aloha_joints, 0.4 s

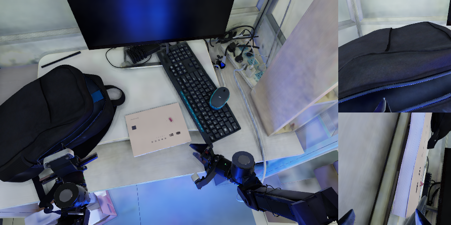R joints 12 111 35 54 -28 -102, 414 -145 66, 70 61 -37, 28 24 93, 58. L joints -14 115 42 74 -31 1, 485 274 142, 95 29 -5, 29 -96 -1, 0. Camera 226 -8 807, 43 -9 -90, -19 -98 1
[-0.252, 2.003, 0.724, 1.284, -0.534, 0.015, 0.00, 0.204, 1.939, 0.609, 0.939, -0.494, -1.781, 0.66]

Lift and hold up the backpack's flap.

[-0.252, 2.002, 0.727, 1.288, -0.544, 0.018, 0.00, 0.204, 1.939, 0.609, 0.939, -0.494, -1.781, 0.68]
